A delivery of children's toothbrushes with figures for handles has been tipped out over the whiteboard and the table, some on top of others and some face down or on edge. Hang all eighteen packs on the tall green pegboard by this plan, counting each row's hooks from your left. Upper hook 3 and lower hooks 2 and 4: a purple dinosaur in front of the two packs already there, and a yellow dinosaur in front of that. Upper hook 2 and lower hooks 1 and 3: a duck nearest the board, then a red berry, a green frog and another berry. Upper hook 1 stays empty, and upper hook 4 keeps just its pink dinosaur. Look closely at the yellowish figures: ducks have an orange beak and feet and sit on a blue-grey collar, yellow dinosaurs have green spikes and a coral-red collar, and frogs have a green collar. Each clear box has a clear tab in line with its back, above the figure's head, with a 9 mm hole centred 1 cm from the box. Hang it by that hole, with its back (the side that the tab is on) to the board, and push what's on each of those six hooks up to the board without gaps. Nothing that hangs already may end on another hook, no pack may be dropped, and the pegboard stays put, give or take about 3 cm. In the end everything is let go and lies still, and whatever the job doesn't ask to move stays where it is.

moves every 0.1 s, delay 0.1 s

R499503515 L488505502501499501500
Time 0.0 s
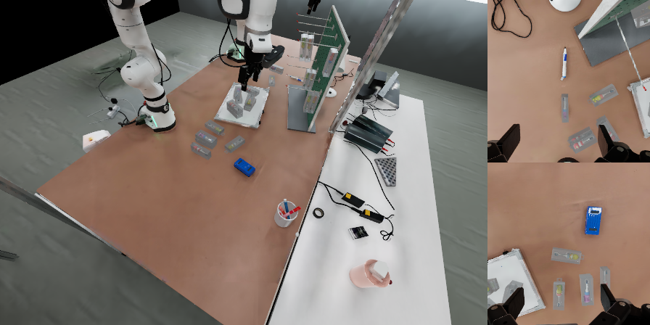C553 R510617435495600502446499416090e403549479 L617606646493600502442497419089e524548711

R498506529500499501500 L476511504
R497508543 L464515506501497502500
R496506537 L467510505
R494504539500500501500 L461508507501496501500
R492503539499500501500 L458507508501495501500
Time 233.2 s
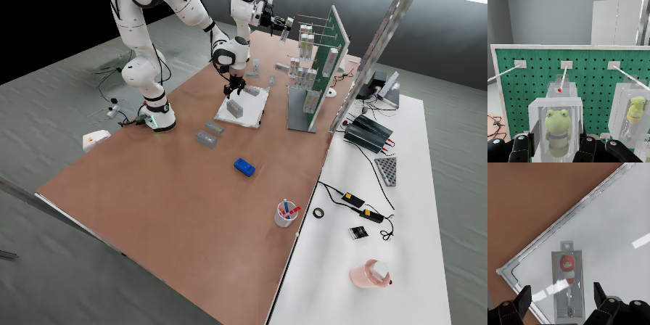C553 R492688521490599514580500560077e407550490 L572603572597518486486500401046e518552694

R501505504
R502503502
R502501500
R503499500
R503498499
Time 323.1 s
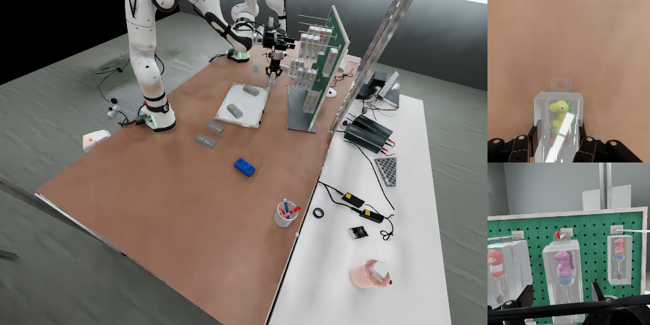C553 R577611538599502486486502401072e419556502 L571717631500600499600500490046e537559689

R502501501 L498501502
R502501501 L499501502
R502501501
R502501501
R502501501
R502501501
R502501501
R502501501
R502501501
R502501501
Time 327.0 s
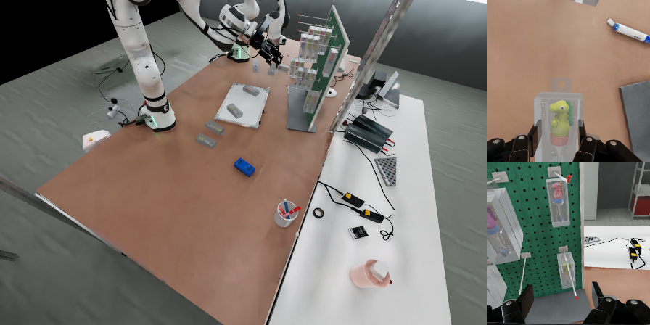C553 R553622515584546471466503406072e401549490 L568687622520598507591484462046e520549703

R453511469506504512500 L501463463504511493490
R449514466506505514500 L500460460505512492490
R457510472505503510500 L499466463503510494490
R455509471505503510500 L498466461503511494490
R452510469506504511500 L498466461504512494490
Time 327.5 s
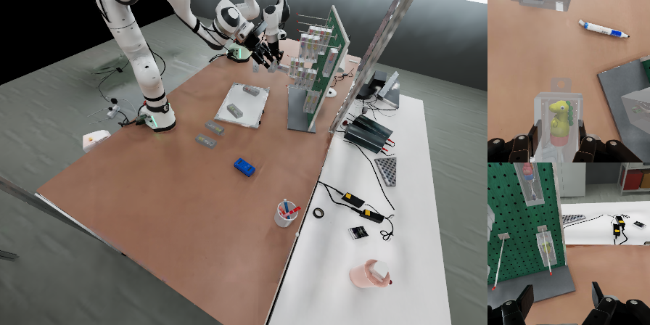C553 R542626506574560470460503408072e392547485 L568676614530595510584479450046e517549703

R448512466506505513500 L498464458506513493490
R455509472505504510500e461500483 L497471462504511495490
R452509473505503510500e459502482 L496472459505512495490
R450511472506503511500 L496474457506513496490
R446512468506504513500 L496472453507515495490
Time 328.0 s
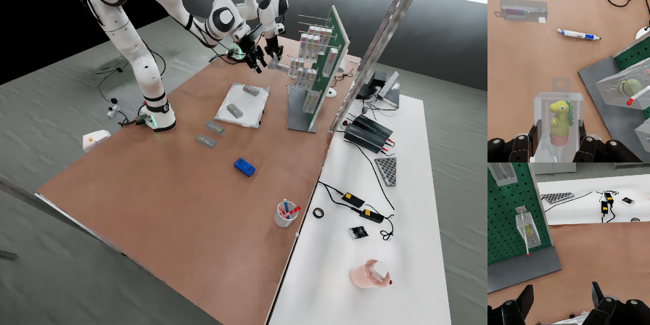C553 R531630497563572472456504410072e384547480 L567664607541591512576474440046e516549702

R454509474505503510500 L496479457505513497490
R452508474506502510500 L495480456506513497490
R449510475507502511500 L495480456507513497490
R445512473508502513500 L495476453508515496490
R453509481507501510500 L494482457506512498490
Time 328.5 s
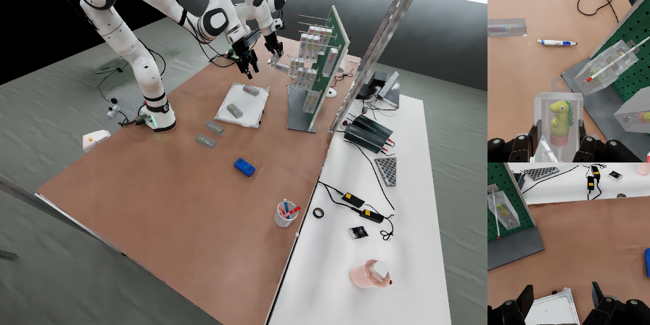C553 R519633487551582474451503413072e375548475 L567654599551585514565473429046e516550698

R452509483508500510500 L493481456506513497490
R449510483508499511500 L493481455506513496490
R445512480509499514500 L493477453507515495490
R453509485508499510500 L492483458506512497490
R453509485508498510500 L492483458506512497490
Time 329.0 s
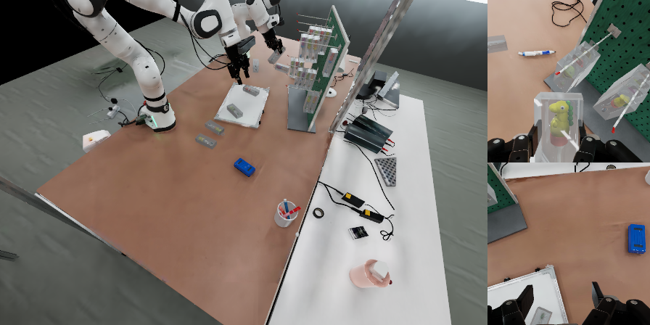C553 R506636478537591481449502414072e367551468 L566645590561579512552472419046e516551694

R450510486508498511500 L492482458507513496490
R445512483509497514500 L492479455507514495490
R455509488508497510500 L492485460506512497490
R455508488508497510500e470515485 L491485459506512497490
R453509488508497511500e471515487 L492484459507512496490
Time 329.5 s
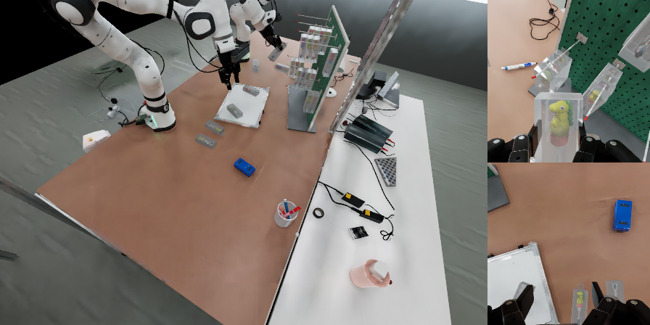C553 R493638470523597489450502413072e360554463 L565636581570571509539472412046e516553690

R447511484507497513500 L491480456508513495490
R457509485505498510500 L491486461507511497490
R456508483505498509500 L490486460507511496490
R454508481505498510500 L491485459507512495490
R449510478505498512500 L491482457508513494490
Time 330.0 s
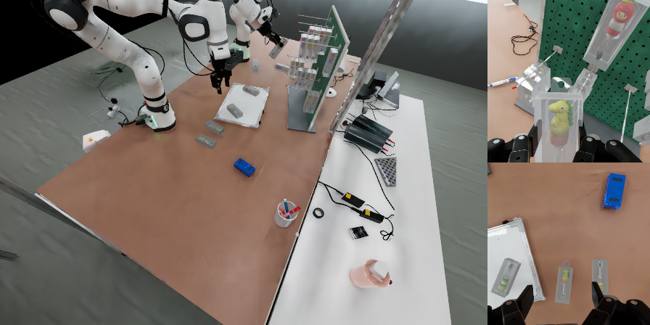C553 R480641464509599495453500412072e355556460 L564627573578563504526474407046e515555686

R459507483505499509500 L491488463507510496490
R471504491504500505500 L490485460508511495490
R482501498 L491481456509512492490
R487500501 L491484458508511493490
R488500501 L490482455509511491490
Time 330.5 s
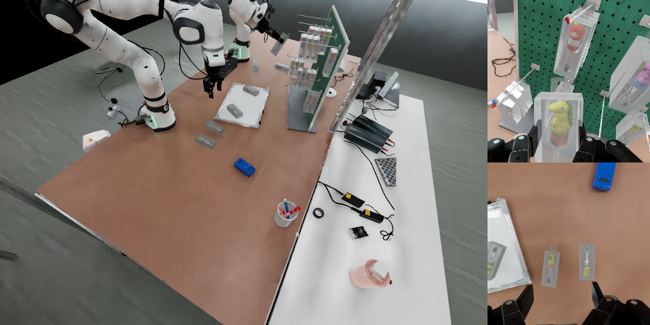C553 R471643459500600499454500411072e352558459 L562618564586551498511478403046e514557682

R488500501 L491480453510512490490
R490500501 L493485458510510492490
R492501501 L494485457511509491490
R494502501 L496485458511509490490
R496503501 L497487460510508491490
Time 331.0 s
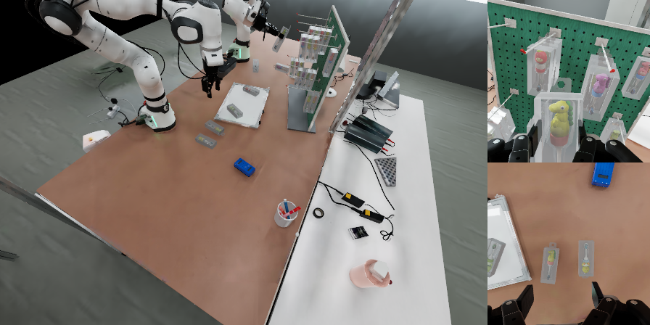C553 R469643459499600501454500411072e351559458 L560607554593536491496484401046e513560676

R498502500 L500491463511506491490
L503495467511505491490
R502500499 L505498470510504492490
R503500499 L505501473509504493490
R503500498 L502505478508503497490
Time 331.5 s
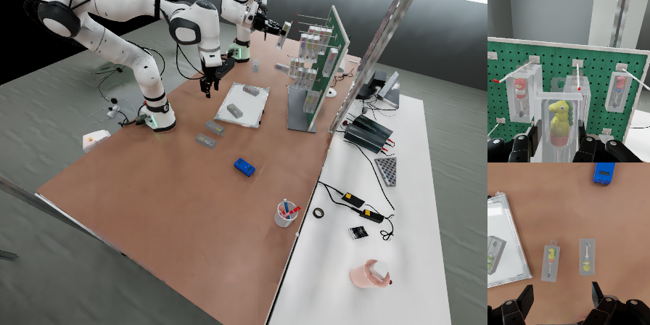C553 R468643459500600501454501411072e349560458 L561600546597521487488493401046e512563672

R502500498 L503508481506502500490
R502501498 L504511484505501502490
R502501498 L506512484505501502490
R502501498 L507514484505501502490
R502501498 L507516483505501503490
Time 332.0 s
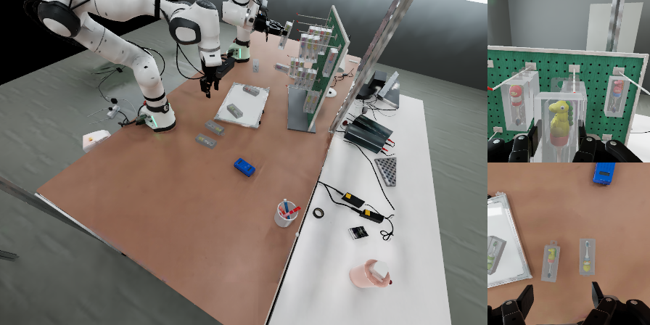C553 R468643460500600501455501411072e349560458 L563599545598517486487496401046e512564670

R502501498 L505516482505501503490
R502501498 L503514482504502503490
R502501498 L501512482504502503490
R502501498 L500512483504502503490
R502501498 L500511483504502504490
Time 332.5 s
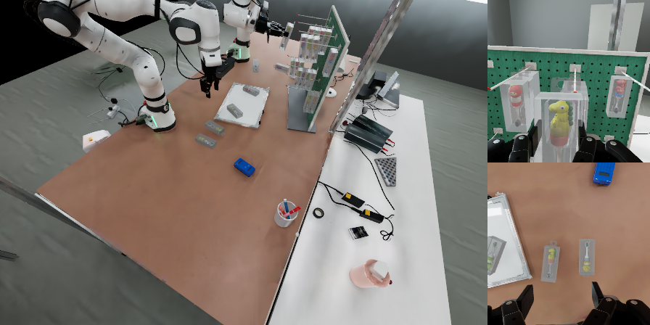C553 R468643459500600501455501411072e349560458 L565601545598517487488497401046e512565669

R502501499 L500511483504502504490
L500510484503502504490
L501507488502501503490
L501503493
L500500498
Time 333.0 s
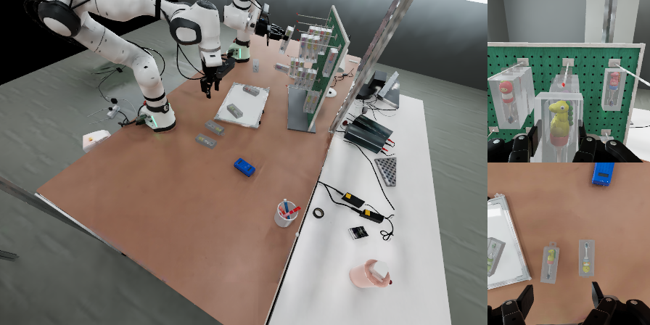C553 R468644459500600500454500411072e349560458 L565604541597519486486500401046e513567667

L499498501
L499498503
L499499504
L500500504
L500500505
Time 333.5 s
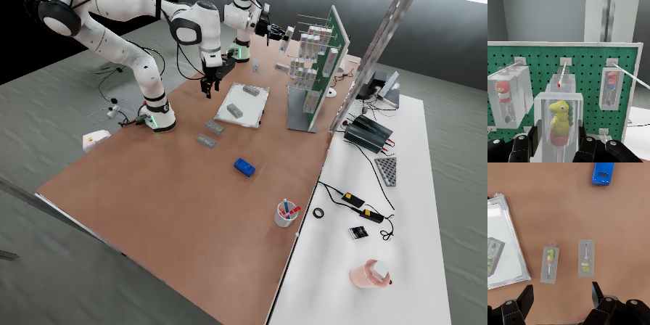C553 R468644459500600500454500411072e350560458 L565603540597520486485500401046e513568666

L500500505
L499500504
L499500504
L499499504
L499499504
L499499504
L500499503
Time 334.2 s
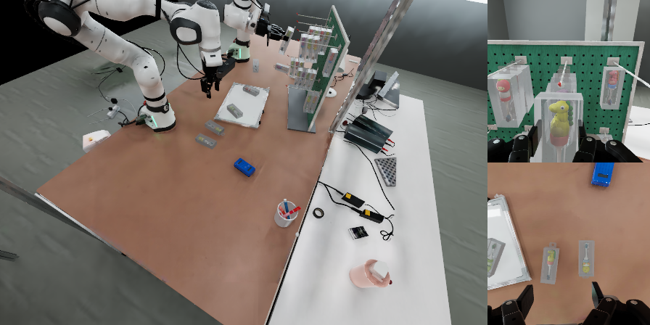C553 R469644459500600500454500411072e350560458 L565604540597520486486500401046e513568666

L500500503
L500500502
hold
hold
hold
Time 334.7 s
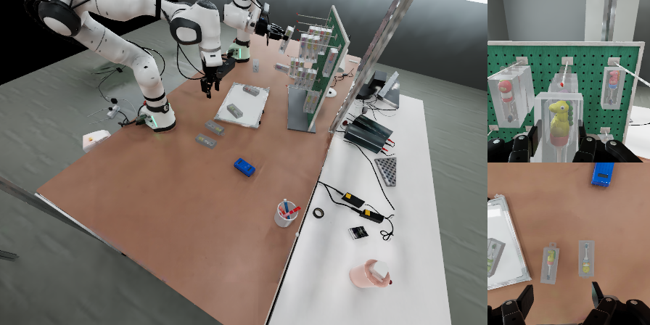C553 R469644459500600500454500411072e350560458 L565603541597520486485500401046e513567667

hold
L502499500
L504498500
L504499500
L504500499
L503501499
L502501498
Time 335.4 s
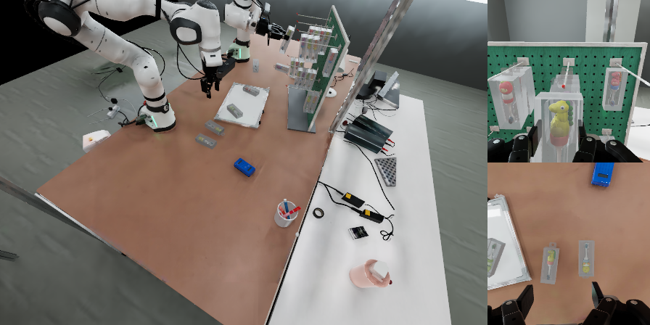C553 R469644459500600500454500411072e350560458 L566603541597520486486500401046e513567667

L501502498
L501502497
L501502497
L502502497
L502501497
L501501497
L501501497
L501501497
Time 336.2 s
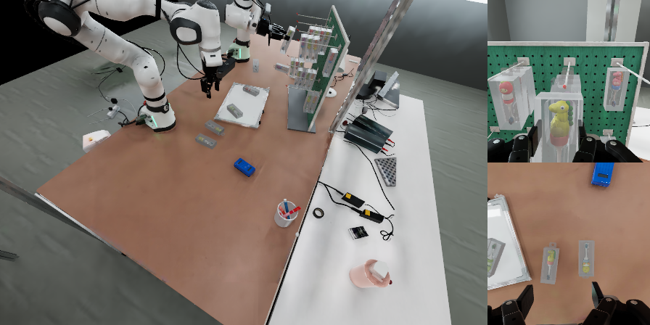C553 R469644459500600500454500411072e350560458 L567604541597520487486500401046e514567667

L501502497
L501502497
L501501498
hold
hold
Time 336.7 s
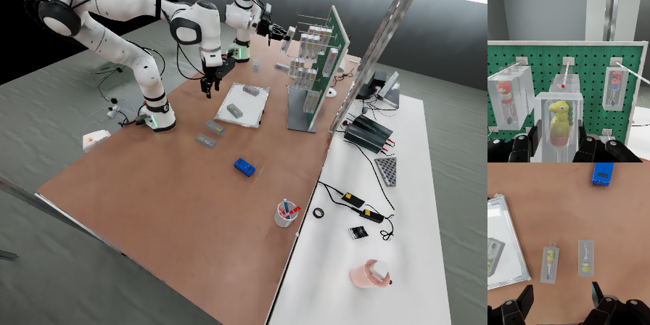C553 R468644459500600500454500411072e350560458 L567604541597520486486500401046e514567667

hold
L501501499
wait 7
L501501499
L501501498
L501501498
L502501498
L502501498
L502502498
L502502498
L502502498
L502502498
L502501498
L501501498
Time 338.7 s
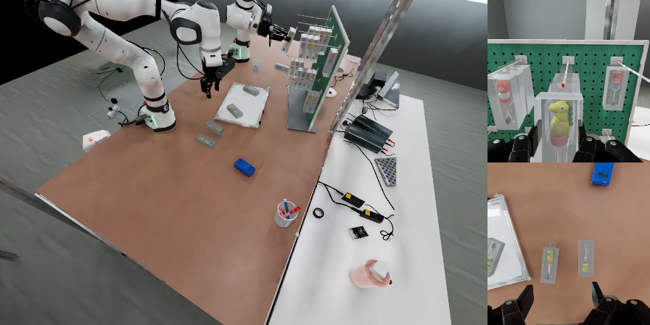C553 R468644459500600500454500411072e350560458 L568605541597520486486500401046e514567667

L501501498
L500501498
L500501498
L501500498
L501500498
L501499498
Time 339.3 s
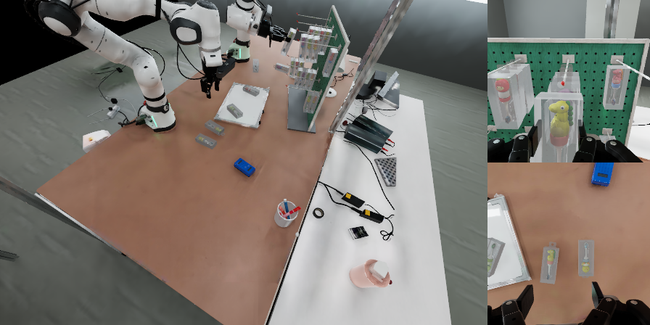C553 R468644459500600500454500411072e350560458 L568605541597521486486500401046e514567667

L502499498
L502500498
L502500498
L502501498
L502501498
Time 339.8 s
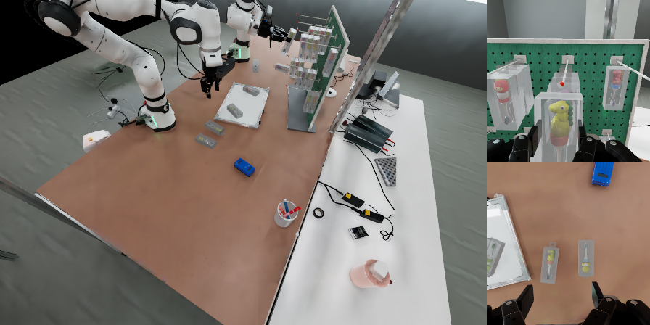C553 R468644459500600500454500411072e350560458 L569605540597520486485500401046e514568666

L502502498
L503502498
L504502498
L504503498
L505504498
